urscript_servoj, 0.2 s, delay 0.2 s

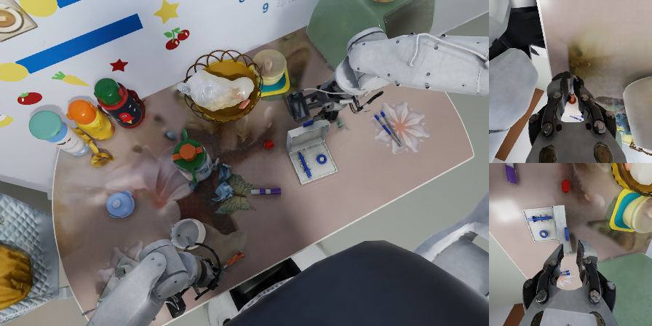R joints 62 -40 -86 -101 -17 -38 19, 394 -366 170, 12 22 -97, 96 -29 5, 25. L joints 41 -46 -8 -113 -153 20 69, 182 93 30, -31 -24 -92, 94 6 -33, 5. Camera 213 -20 914, 22 -14 -97, -54 -84 0
servoj([1.0763, -0.6895, -1.5076, -1.7545, -0.2975, -0.6565, 0.3272]) # right
rq_move(202) # right
servoj([0.7104, -0.8071, -0.1410, -1.9684, -2.6761, 0.3445, 1.2124]) # left
rq_move(244) # left

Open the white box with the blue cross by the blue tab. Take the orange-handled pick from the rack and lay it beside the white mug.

servoj([1.0775, -0.7155, -1.5281, -1.7539, -0.2924, -0.6503, 0.3000]) # right
rq_move(203) # right
servoj([0.7209, -0.8210, -0.1302, -1.9378, -2.6538, 0.3573, 1.1925]) # left
rq_move(255) # left
